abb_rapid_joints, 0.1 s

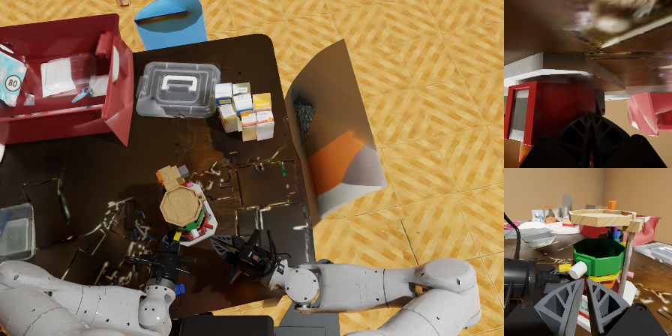R joints -38 -38 -23 -121 41 -17 -26, 291 69 150, 49 86 -18, 87 -49 2, 4. L joints 33 -34 45 -119 131 39 -80, 336 204 61, 92 -3 -38, 4 100 1, 2. Camera 69 -40 1194, 38 2 -92, 1 -100 -1
T_ROB_R: MoveAbsJ [-37.8,-37.8,-23.0,-120.6,41.0,-16.7,-26.2], vmax, fine, tool0;
T_ROB_R: g_MoveTo 3.8;
T_ROB_L: MoveAbsJ [33.3,-34.3,45.2,-118.7,130.8,39.4,-79.5], vmax, fine, tool0;
T_ROB_L: g_MoveTo 2.3;

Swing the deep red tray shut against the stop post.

T_ROB_R: g_MoveTo 3.1;
T_ROB_L: MoveAbsJ [34.8,-34.4,44.3,-118.4,131.4,39.2,-79.8], vmax, fine, tool0;
T_ROB_L: g_MoveTo 2.9;
